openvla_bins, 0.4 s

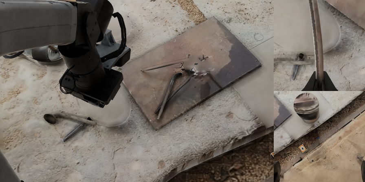R 352 -71 339, 20 4 98, 97 10 -21, 98. L -74 20 703, 11 50 86, 89 34 -31, 7. Camera 701, -13 -47 -87

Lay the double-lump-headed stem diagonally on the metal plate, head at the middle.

128 128 128 128 128 128 255 143 102 141 143 177 212 0
